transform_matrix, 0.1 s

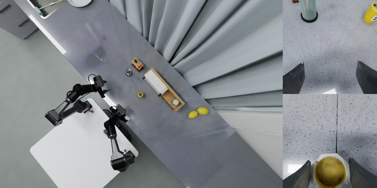R 237 38 55, 52 11 -85, 13 -99 -5, 43. L 276 250 140, 62 -26 -74, -25 -96 13, 69. Camera 358 -55 1299, 6 7 -100, 75 -66 0
right matrix: 0.845 0.129 0.519 0.237 0.081 -0.990 0.113 0.038 0.529 -0.053 -0.847 0.055; gripper: 0.043
left matrix: 0.746 -0.249 0.617 0.276 -0.102 -0.959 -0.264 0.250 0.658 0.134 -0.741 0.140; gripper: 0.069

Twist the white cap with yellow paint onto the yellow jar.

right matrix: 0.843 0.198 0.500 0.248 0.047 -0.953 0.299 0.037 0.536 -0.229 -0.813 0.050; gripper: 0.000
left matrix: 0.797 -0.206 0.567 0.279 0.043 -0.918 -0.394 0.215 0.602 0.338 -0.723 0.142
